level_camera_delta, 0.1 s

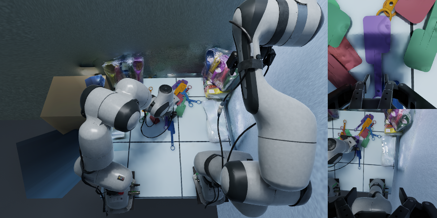R 293 569 463, 0 100 0, 100 0 7, 90. L 4 1168 560, 1 100 -1, 100 -1 -7, 36. Camera 1183, -1 88 48, 100 1 0

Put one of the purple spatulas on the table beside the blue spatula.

R500500500500500500500 L503503507501499501501
